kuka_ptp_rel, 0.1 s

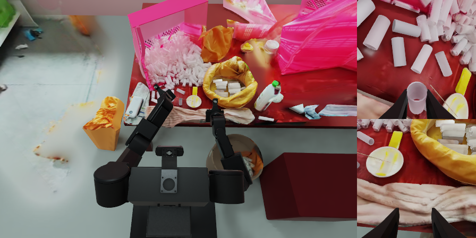R joints -17 22 18 -104 -20 -18 63, 501 -224 126, 76 6 -65, 8 -100 0, 38. L joints 45 4 -34 62 61 60 -30, 631 42 86, 65 -10 -75, 46 -74 50, 21. Camera -144 -30 1198, 48 0 -88, 2 -100 0

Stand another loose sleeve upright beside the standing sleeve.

R: GRIP(38.0)
L: PTP_REL {A1 -0.59, A2 -1.05, A3 -2.95, A4 1.23, A5 -1.76, A6 -1.98, A7 0.86}
L: GRIP(17.3)
